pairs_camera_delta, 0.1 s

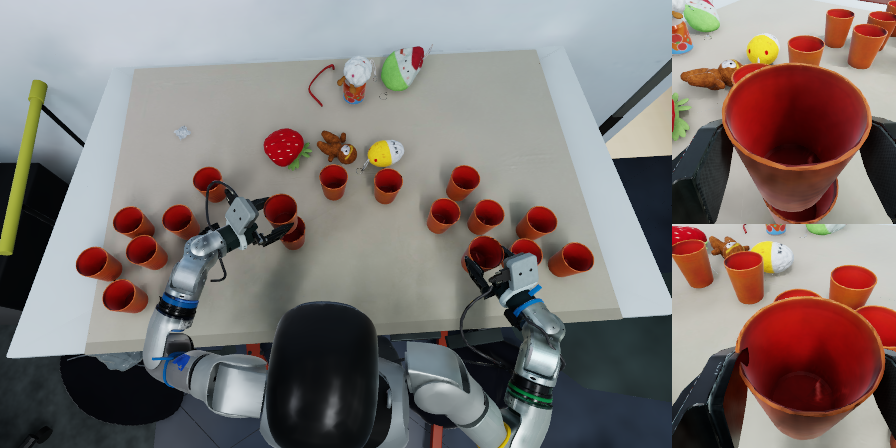R 294 61 752, -33 -68 65, 93 -33 13, 66. L -115 -22 778, 78 -42 47, 59 74 -31, 65. Camera 872, 0 -38 -93

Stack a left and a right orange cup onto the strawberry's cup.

R: position x=-66 y=-30 z=+9 rotation rx=-0.7 ry=-5.3 rz=-10.8 grip=-11 | L: position x=+11 y=+4 z=+2 rotation rx=+0.0 ry=+1.5 rz=+3.4 grip=-10
